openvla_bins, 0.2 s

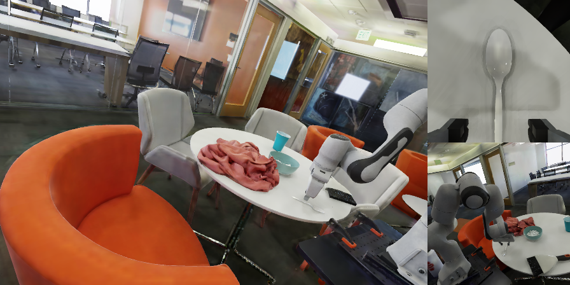R 407 226 1030, -32 88 37, -43 21 -88, 52. Camera 493, 31 -88 -36

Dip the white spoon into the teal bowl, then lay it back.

138 101 116 128 128 129 225
